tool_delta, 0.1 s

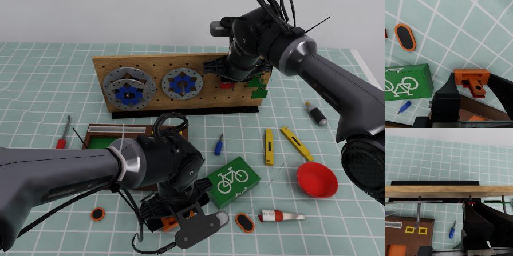R 102 418 495, -5 85 52, 100 1 9, 16. L -16 530 203, -1 100 0, -88 -1 -48, 68. Camera 551, 2 78 63, 100 -3 0

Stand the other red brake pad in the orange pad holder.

R500500500500500500484 L500501504502501501460
